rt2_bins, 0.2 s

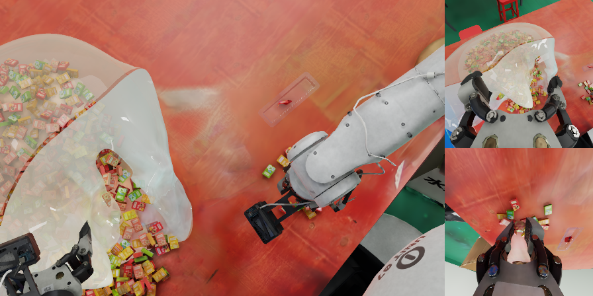R 269 -46 50, 1 7 -100, 99 -12 0, 22. L 460 331 291, 79 -25 -56, -31 -95 0, 120. Camera 253 157 1203, 15 -13 -98, -66 -75 0

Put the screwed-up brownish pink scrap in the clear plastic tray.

0 128 128 127 128 128 128 255 128 128 128 128 128 128 0
